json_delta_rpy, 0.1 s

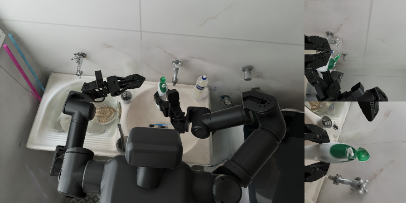R 458 -23 229, 80 34 -50, 39 -92 0, 39. L 463 70 334, 36 -93 0, -93 -36 0, 0. Camera -47 -2 1267, 40 2 -92, 9 -100 2

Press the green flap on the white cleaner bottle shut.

{"right": {"position": {"x": 0.3, "y": 0.3, "z": 0.4}, "grip": 0.22}}
